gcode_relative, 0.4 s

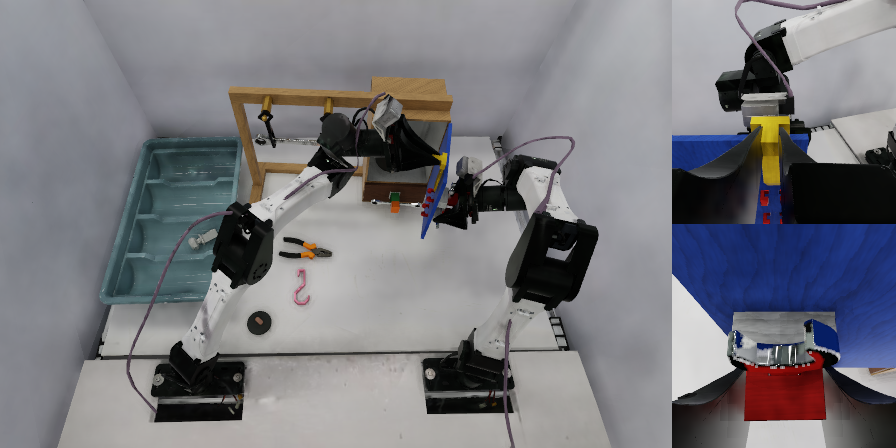R 342 -257 185, 22 91 -36, 97 -23 0, 46. L 355 -206 360, -25 -94 24, -97 25 0, 14. Camera -167 10 942, 53 -2 -85, -2 -100 1

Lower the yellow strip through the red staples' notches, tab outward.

T1 G91 G1 X0.0 Y0.0 Z0.0 A0.0 B0.0 C0.0 S0.8
T2 G91 G1 X-0.3 Y-0.4 Z-3.0 A0.2 B0.2 C0.1 S0.0
